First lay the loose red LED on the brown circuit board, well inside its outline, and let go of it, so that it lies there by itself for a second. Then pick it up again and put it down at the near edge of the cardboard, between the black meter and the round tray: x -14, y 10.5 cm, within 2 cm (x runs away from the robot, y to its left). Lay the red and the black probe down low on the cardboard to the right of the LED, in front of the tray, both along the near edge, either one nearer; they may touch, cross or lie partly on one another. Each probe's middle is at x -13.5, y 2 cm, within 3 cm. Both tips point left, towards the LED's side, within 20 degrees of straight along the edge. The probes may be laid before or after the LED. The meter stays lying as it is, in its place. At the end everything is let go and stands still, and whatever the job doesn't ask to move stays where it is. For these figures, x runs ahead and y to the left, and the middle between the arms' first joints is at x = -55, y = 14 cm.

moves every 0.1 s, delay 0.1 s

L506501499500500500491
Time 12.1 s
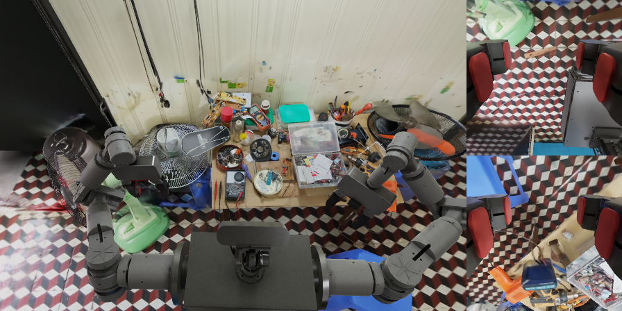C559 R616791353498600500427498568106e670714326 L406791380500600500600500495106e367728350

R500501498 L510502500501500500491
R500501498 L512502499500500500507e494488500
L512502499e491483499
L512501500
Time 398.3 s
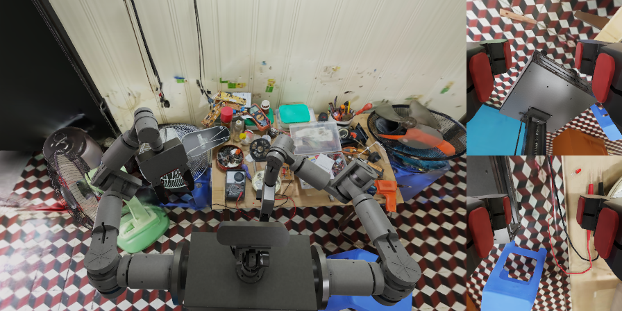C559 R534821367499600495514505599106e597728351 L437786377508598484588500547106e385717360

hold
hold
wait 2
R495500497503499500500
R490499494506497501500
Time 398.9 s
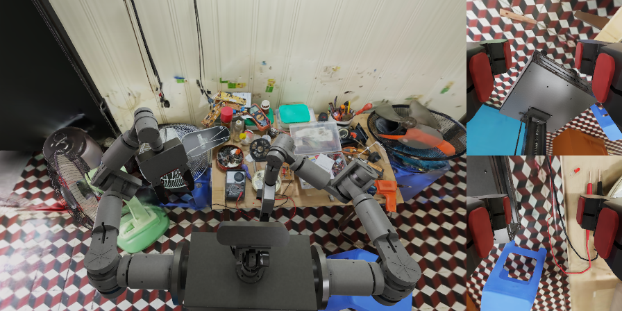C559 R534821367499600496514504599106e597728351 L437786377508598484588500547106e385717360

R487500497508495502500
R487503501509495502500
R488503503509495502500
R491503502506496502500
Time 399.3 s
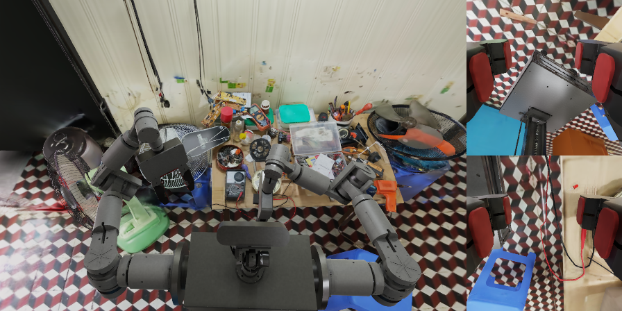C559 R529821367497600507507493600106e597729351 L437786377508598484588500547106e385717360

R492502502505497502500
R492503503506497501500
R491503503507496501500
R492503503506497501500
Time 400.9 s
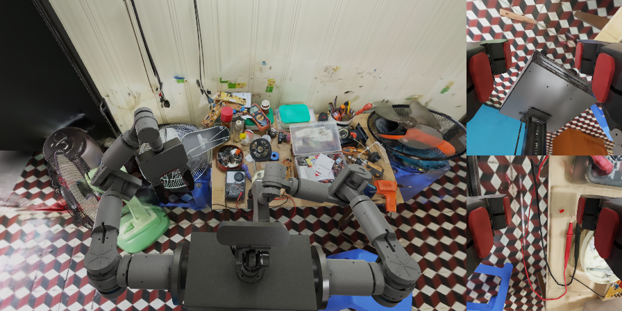C559 R521824372492597524498476597106e597732350 L437786377508598484588500547106e385717360

R500501502
R499501502
R499501503
R500501502
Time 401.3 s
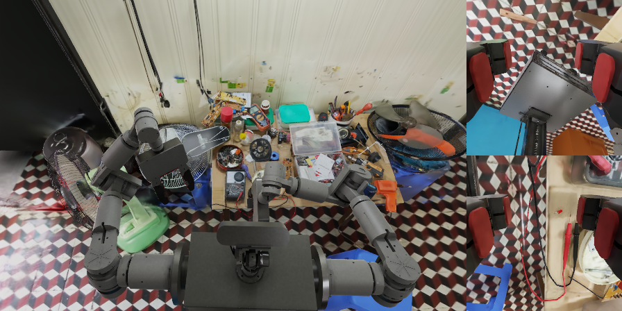C559 R521825373492597524498476597106e597732350 L437786377508598484588500547106e385717360

R500501501
R500502501
R500502500
R499502500
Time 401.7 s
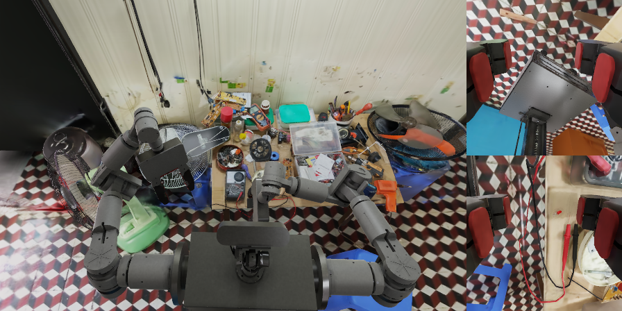C559 R521825373491597524498476597106e597732350 L437786377508598484588500547106e385717360

R500503500
R500503500
R500502500
hold
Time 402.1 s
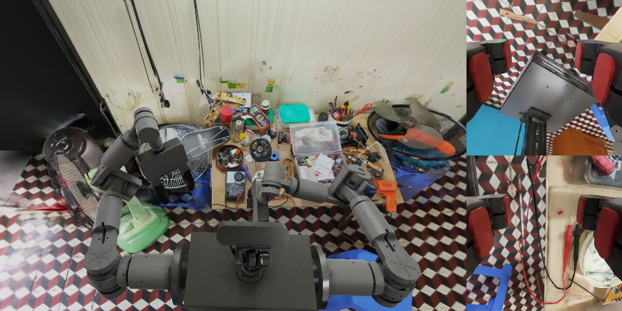C559 R521826373491597524498476597106e597733349 L437786377508598484588500547106e385717360

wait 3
R500501500
R501502500
R501502500499499500500
R501502501
R501502500
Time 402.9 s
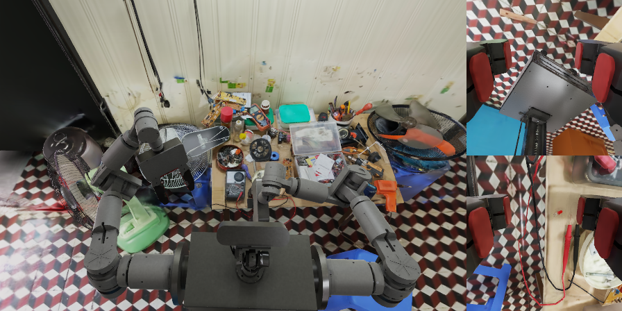C559 R522827374492597524497476597106e597733349 L437786377508598484588500547106e385717360

R501502500
R501503500
R500503500
R500502499
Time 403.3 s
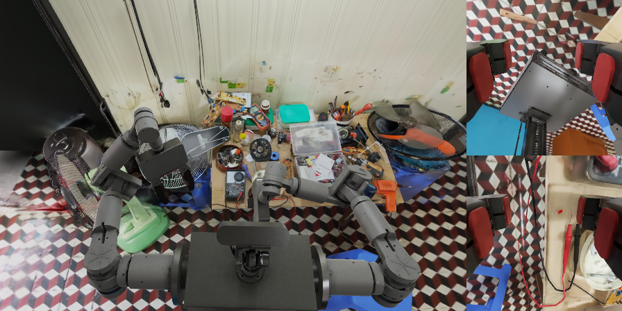C559 R522828374491597524497476597106e598734349 L437786377508598484588500547106e385717360

R500502499
R500502500
R500502500
R500502500
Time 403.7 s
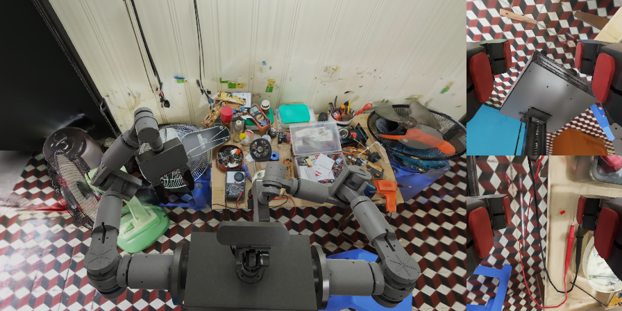C559 R522829373491597523497476597106e598734349 L437786377508598484588500547106e385717360

R500502500
R500502500
hold
hold
hold
R500499500
R500498499
R501498499
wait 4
R500501499
R501503499
R501504498
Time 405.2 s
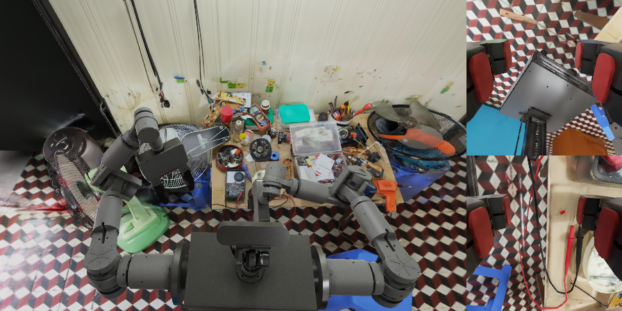C559 R522829373491597524497476597106e598734349 L437786377508598484588500547106e385717360

R501502498
R502500498
R502500498
R502500498
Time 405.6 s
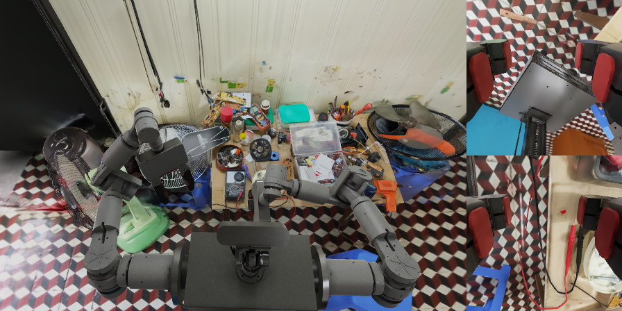C559 R522829373491597524496475597106e599735349 L437786377508598484588500547106e385717360

R502500498
R502501499
R502502499
R502502498
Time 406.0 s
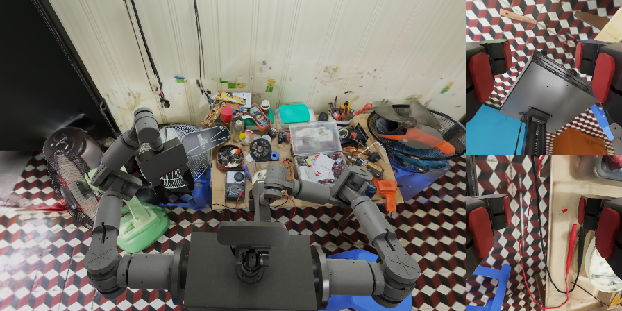C559 R523829372491597524496475597106e599735349 L437786377508598484588500547106e385717360

R502501498
hold
R501500499
R502500498
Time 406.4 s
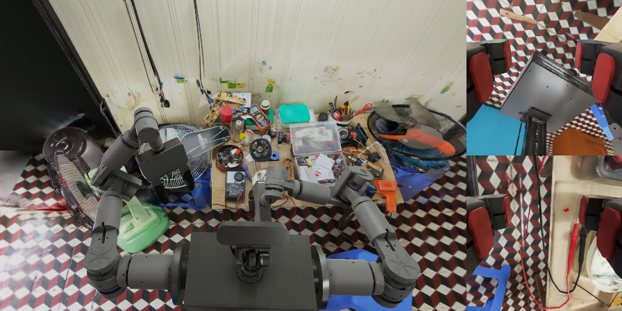C559 R523830372490597524496475597106e600735349 L437786377508598484588500547106e385717360

R502501498
R501502498
R501501499
hold
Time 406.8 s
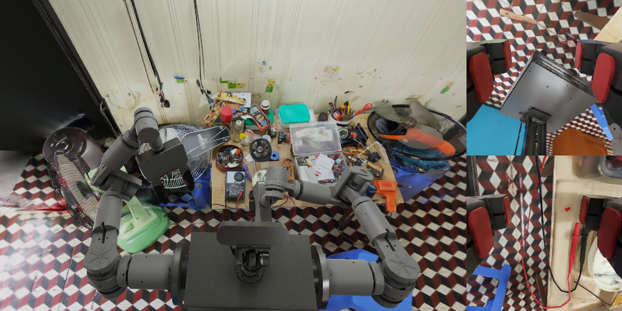C559 R523830371490597524496475597106e600735349 L437786377508598484588500547106e385717360

hold
hold
R500500500
hold
R501499500
R501498499
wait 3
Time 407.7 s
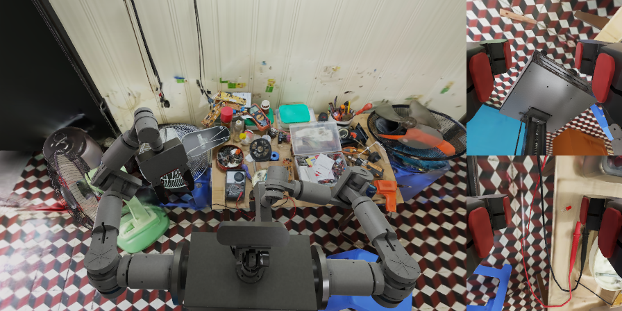C559 R524830371491597524497476597106e600735349 L437786377508598484588500547106e385717360

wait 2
R499497500
R497495500
R496495501500502500500
R496496502500504499500
R496498502500505499500
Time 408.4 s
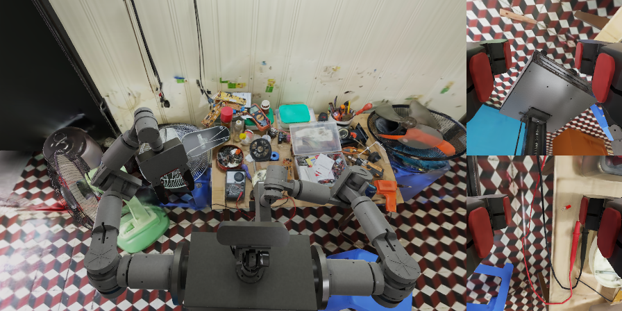C559 R524829371492597524499476597106e599734349 L437786377508598484588500547106e385717360

R496499502499505499500
R497499502499504499500
R497499501499503499500
R498500502500502500500
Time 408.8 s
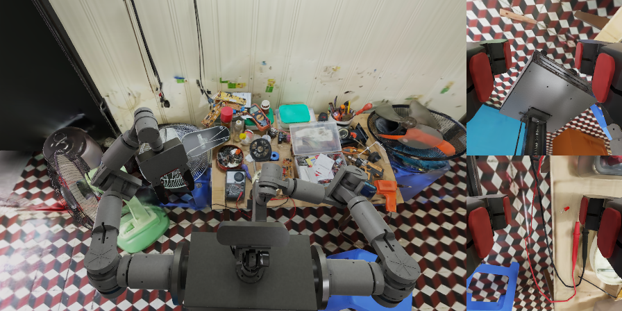C559 R522828371495597522505478597106e594734349 L437786377508598484588500547106e385717360

R498500502500502500500
R498500502500503499500
R498499501499503499500
R497499501499503500500
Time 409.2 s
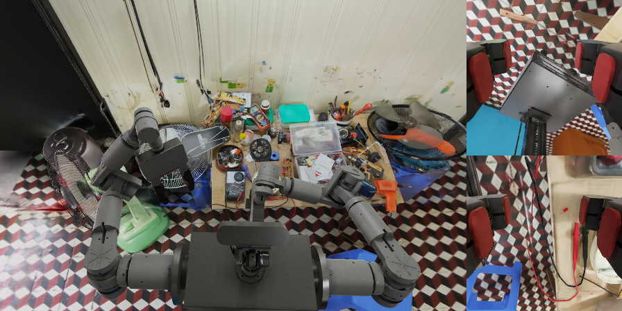C559 R521828372497597522509478597106e592733348 L437786377508598484588500547106e385717360

R497499501500503500500
R498500501500503499500
R499501501
R499502501
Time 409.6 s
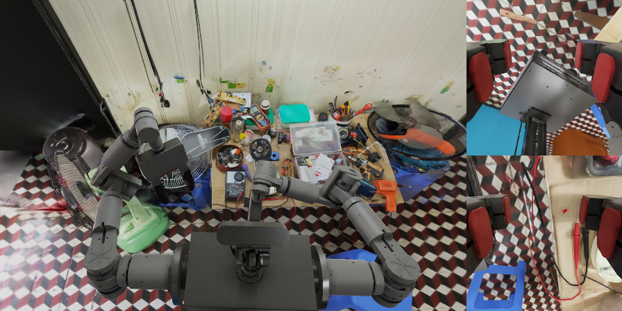C559 R521828372498598522513479597106e589733348 L437786377508598484588500547106e385717360

R500502501500501500500
R500502501
hold
hold
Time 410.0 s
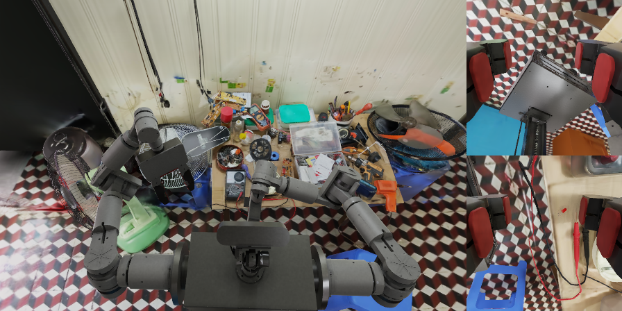C559 R521829373499598522515479597106e589733347 L437786377508598484588500547106e385717360

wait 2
R501500500
R503499500
R502500499
R501500499
R502500498
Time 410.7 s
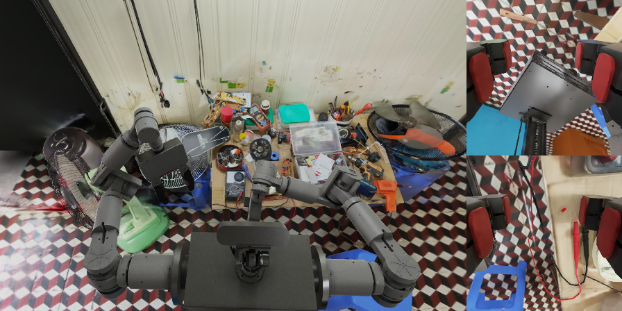C559 R521829373499598522515479597106e589733348 L437786377508598484588500547106e385717360

R502500498
R501500499
R501500498
R501500498
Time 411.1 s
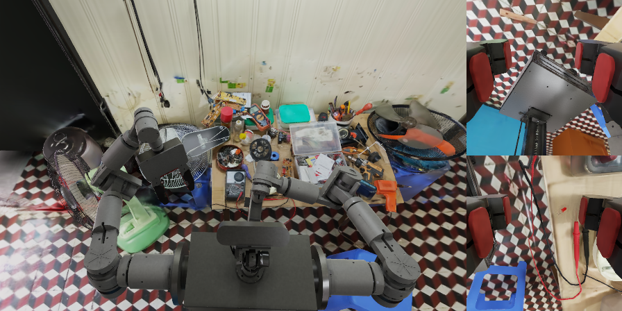C559 R521828373499598522515478597106e589733348 L437786377508598484588500547106e385717360

R502500498
R502500498
R501500498
R501500498
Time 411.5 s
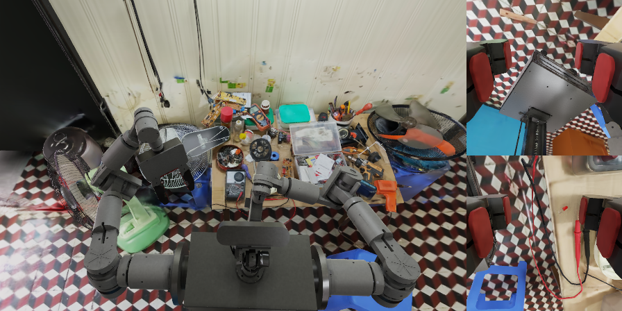C559 R522828372498597522515478596106e590733348 L437786377508598484588500547106e385717360

R502500498
R502500498
hold
hold
